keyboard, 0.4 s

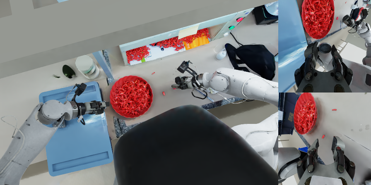R 201 955 224, -75 66 7, 52 52 67, 45. L -167 841 88, 71 68 18, 63 -73 27, 41. Camera 1040, 0 98 18, 100 0 0

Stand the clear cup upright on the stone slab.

R> d6 f16 w4 k7 e2 l22 x1 L> a100 f4 s17 k2 q2 j20 x6
